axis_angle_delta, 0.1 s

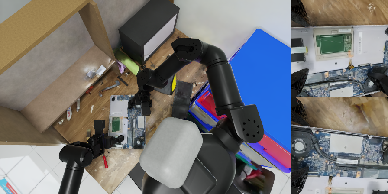R 363 -87 8, -6 26 -96, 57 80 18, 90. L 333 126 16, 8 -42 -90, -71 -66 25, 92. Camera 152 40 1092, 22 -19 -96, -66 -75 0

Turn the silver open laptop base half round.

right position: 1.9 0.6 0.3; rotation: -0.07 -0.44 0.90 5.6; gripper: 8.9
left position: -2.2 -1.1 0.1; rotation: -0.31 0.41 0.86 4.0; gripper: 9.1
